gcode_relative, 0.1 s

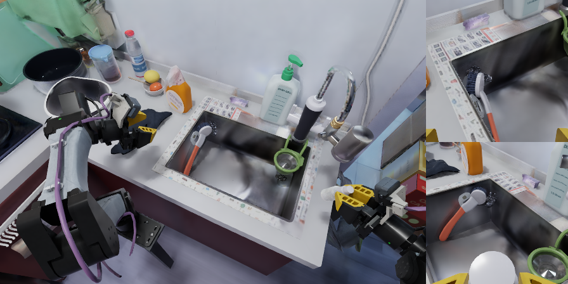R 240 -200 219, 52 83 -18, 85 -53 0, 21. L 229 338 210, 80 -47 -38, -51 -86 -1, 60. Camera -82 -16 717, 53 25 -81, 42 -91 0

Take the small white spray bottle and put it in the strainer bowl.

T1 G91 G1 X-0.1 Y12.0 Z0.1 A0.4 B-0.3 C0.7 S0.0
T2 G91 G1 X0.6 Y-14.0 Z-0.9 A-0.4 B-1.3 C-2.8 S61.5
